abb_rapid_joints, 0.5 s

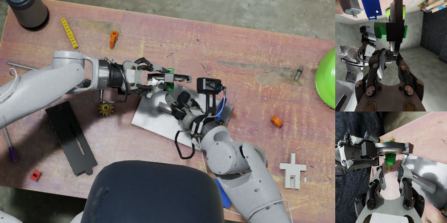R joints -83 -63 55 -115 -24 24 29, 392 -1 195, 60 64 -48, 19 -70 -69, 42. L joints 24 -45 0 -83 -127 30 -26, 429 28 249, 13 -96 -25, 98 9 17, 26. Camera 181 -15 1303, 15 2 -99, 15 -99 0
T_ROB_R: MoveAbsJ [-82.5,-62.5,55.4,-115.0,-24.0,24.2,28.8], vmax, fine, tool0;
T_ROB_R: g_MoveTo 41.5;
T_ROB_L: MoveAbsJ [24.1,-45.0,-0.3,-83.2,-126.5,30.2,-26.0], vmax, fine, tool0;
T_ROB_L: g_MoveTo 26.5;

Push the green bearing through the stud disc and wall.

T_ROB_R: MoveAbsJ [-80.4,-64.8,54.1,-111.5,-24.7,23.6,28.5], vmax, fine, tool0;
T_ROB_R: g_MoveTo 41.1;
T_ROB_L: g_MoveTo 0.0;
